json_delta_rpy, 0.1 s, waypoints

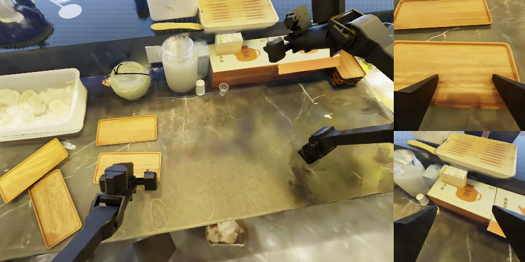R 349 -395 283, 75 -1 -66, 1 -100 3, 86. L 277 223 26, 58 -31 -75, -47 -88 0, 86. Camera 23 105 732, 37 -21 -91, -51 -86 0

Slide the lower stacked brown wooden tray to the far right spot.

{"right": {"position": {"x": 0.1, "y": 0.4, "z": 0.5}, "rotation": {"roll": 0.0, "pitch": -0.1, "yaw": 0.1}}, "left": {"position": {"x": -4.2, "y": -4.5, "z": -2.1}, "rotation": {"roll": 0.2, "pitch": 0.6, "yaw": 1.1}}}
